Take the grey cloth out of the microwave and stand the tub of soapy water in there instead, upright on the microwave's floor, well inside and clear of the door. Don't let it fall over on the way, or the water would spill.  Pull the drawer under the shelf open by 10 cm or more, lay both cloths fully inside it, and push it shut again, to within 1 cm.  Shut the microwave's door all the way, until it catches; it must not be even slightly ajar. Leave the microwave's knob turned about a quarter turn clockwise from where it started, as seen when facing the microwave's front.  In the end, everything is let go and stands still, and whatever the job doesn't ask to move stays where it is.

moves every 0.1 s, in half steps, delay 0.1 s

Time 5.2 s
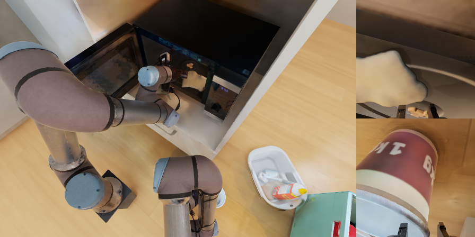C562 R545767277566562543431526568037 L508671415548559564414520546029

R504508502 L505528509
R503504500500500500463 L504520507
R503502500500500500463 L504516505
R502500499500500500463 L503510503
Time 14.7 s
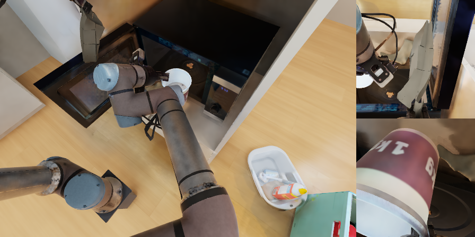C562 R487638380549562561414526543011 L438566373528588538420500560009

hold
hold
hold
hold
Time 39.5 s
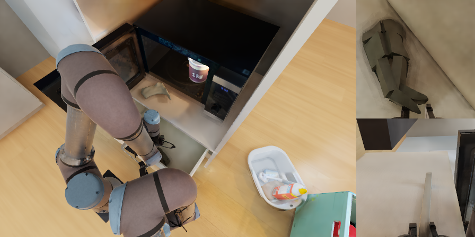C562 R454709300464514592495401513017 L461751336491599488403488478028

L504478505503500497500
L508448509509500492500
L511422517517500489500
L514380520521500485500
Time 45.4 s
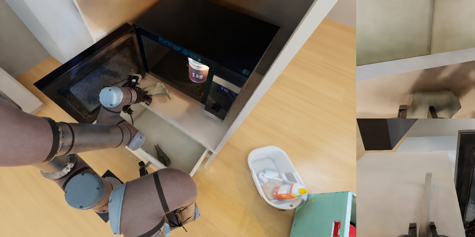C562 R454709300464514592495401513017 L460686388530575559426480564020

L499502498500500500488
L500500500500500500491
L498494494499500498491
L495486488495500497491
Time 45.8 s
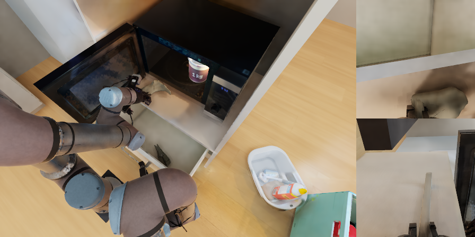C562 R454709300464514592495401513017 L460686388530575559426480564010

L488470473488500492491
L483456460481498487491
L478446451476498483491
L476438445473498480491
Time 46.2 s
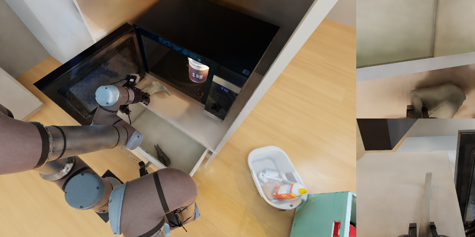C562 R454709300464514592495401513017 L458684385532577556425484565010

L478444451476498483491
L480450457480498485491
L487464472485500489491
L493476482491500492491
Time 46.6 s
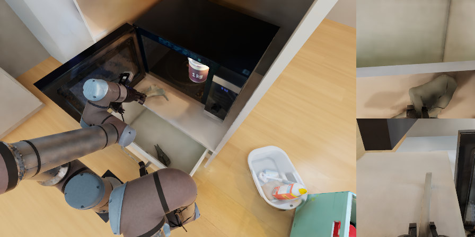C562 R454709300464514592495401513017 L455677379537580548424496565010

L497486490496500495491
L499492496
L500494500
hold
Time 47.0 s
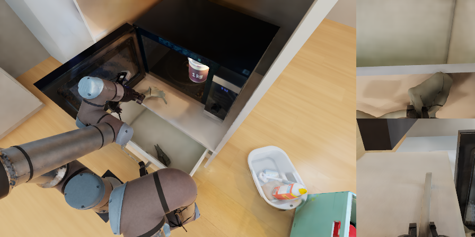C562 R454709300464514592495401513017 L455675377539580546424500565010

hold
hold
hold
L500494497497496500491
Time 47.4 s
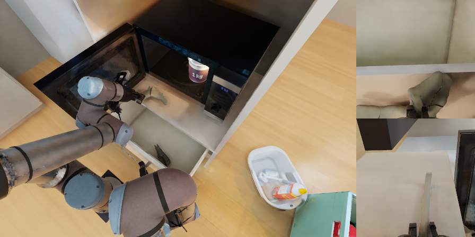C562 R454709300464514592495401513017 L455675377539580546424500565010

L499488493496490501491
L499470483487478503491
L498454473481466502491
L496440464474456503491
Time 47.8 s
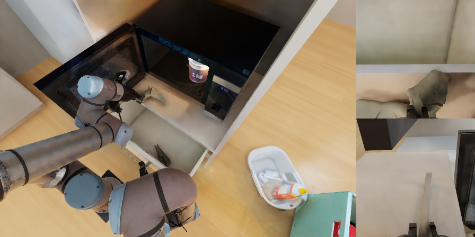C562 R454709300464514592495401513017 L455673377537581545422501562009

L496430457470450504491
L494430455470448504491
L493434457470450504491
L490442456470450504491
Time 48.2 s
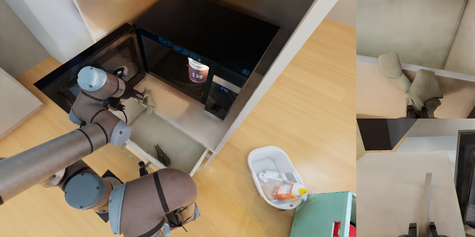C562 R454709300464514592495401513017 L454666372527587542411507545009

L487450459468452505491
L484458459468454505491
L481466461467456507491
L478476461468456508491
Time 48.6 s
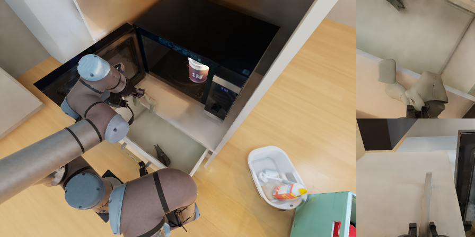C562 R454709300464514592495401513017 L453659367518592535404509525009

L475482461466458510491
L471492462466458510491
L470498463464458509491
L467512463464458509491
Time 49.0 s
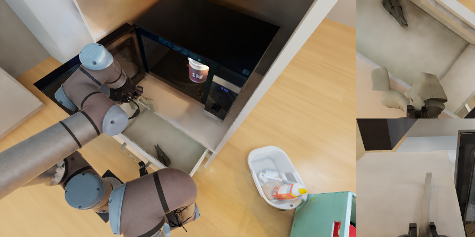C562 R454709300464514592495401513017 L450657363509597524401508506009

L465522464464460509492
L466544465465462508492
L469562469468466508492
L474580475474472506492
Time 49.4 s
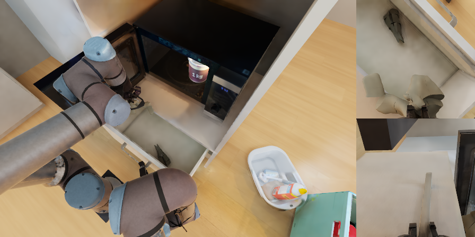C562 R454709300464514592495401513017 L446659358503599510401504488009

L480592482481480505492
L484608487487486503492
L491618492491492502492
L493642495496496501492
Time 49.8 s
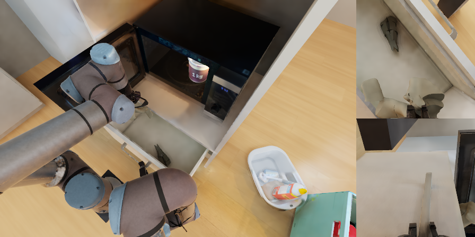C562 R454709300464514592495401513017 L443669356500600502402501478009

L496664498
L496684498
L496698498
L495708497
